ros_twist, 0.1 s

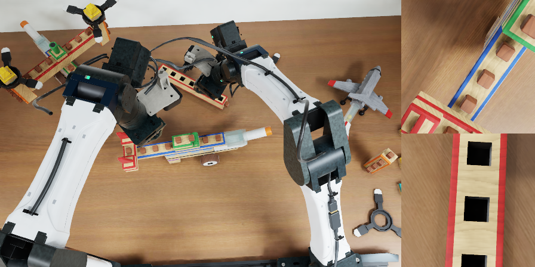R 499 4 86, 28 45 -85, 86 -52 1, 58. L 309 134 236, 18 -11 -98, -79 -61 -7, 55. Camera 30 27 893, 36 -1 -93, -5 -100 -1

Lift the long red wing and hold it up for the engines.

right_twist: {linear: {x: -0.005, y: 0.001, z: -0.041}, angular: {x: -0.03, y: 0.05, z: -0.01}}
right_gripper: {position: 0.057}
left_twist: {linear: {x: 0.000, y: 0.000, z: 0.000}, angular: {x: 0.00, y: 0.00, z: 0.00}}
left_gripper: {position: 0.055}
